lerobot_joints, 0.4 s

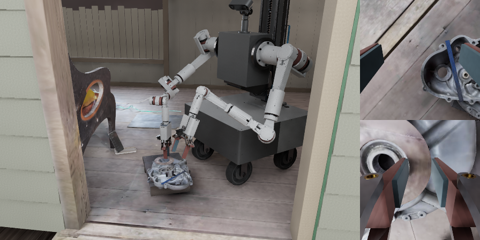R joints 150 -95 -145 -54 44 97 94, 540 -34 190, -1 1 -100, -74 -67 0, 26. L joints -117 -77 143 -110 -9 103 -59, 621 241 329, 41 3 -91, 8 -100 0, 77. Torso joints 21. Base. Camera 1294 1423 1000, -47 -81 -34, -87 50 0
{"right_j1.pos": 149.6, "right_j2.pos": -95.1, "right_j3.pos": -145.4, "right_j4.pos": -53.9, "right_j5.pos": 44.4, "right_j6.pos": 97.1, "right_j7.pos": 93.9, "right_grip.pos": 33, "left_j1.pos": -116.9, "left_j2.pos": -77.3, "left_j3.pos": 142.6, "left_j4.pos": -110.1, "left_j5.pos": -9.2, "left_j6.pos": 103.0, "left_j7.pos": -59.1, "left_grip.pos": 98, "t1.pos": 20.6, "forward.pos": 0.0, "left.pos": 0.0, "turn_left.pos": 0.0}

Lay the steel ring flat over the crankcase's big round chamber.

{"right_j1.pos": 152.3, "right_j2.pos": -98.6, "right_j3.pos": -148.4, "right_j4.pos": -49.3, "right_j5.pos": 45.8, "right_j6.pos": 95.5, "right_j7.pos": 100.8, "right_grip.pos": 15, "left_j1.pos": -116.9, "left_j2.pos": -77.3, "left_j3.pos": 142.6, "left_j4.pos": -110.1, "left_j5.pos": -9.2, "left_j6.pos": 103.0, "left_j7.pos": -59.1, "left_grip.pos": 100, "t1.pos": 20.6, "forward.pos": 0.0, "left.pos": 0.0, "turn_left.pos": 0.0}
